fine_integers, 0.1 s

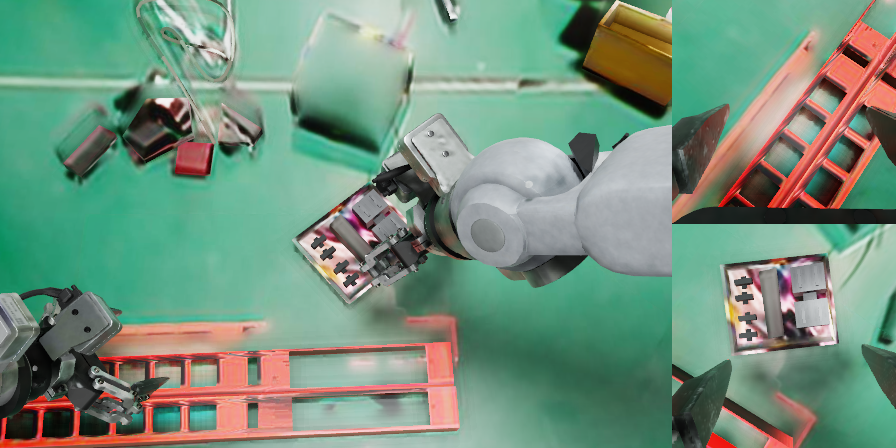R 446 -39 121, 26 22 -94, 65 -76 0, 87. L 330 232 116, 34 -45 -82, -79 -62 1, 88. Camera 116 32 991, 37 0 -93, 0 -100 0
44595,-3858,12086,-28011,-10255,-4904,8739,32988,23218,11571,24886,-12048,7672,8775

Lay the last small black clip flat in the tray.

done
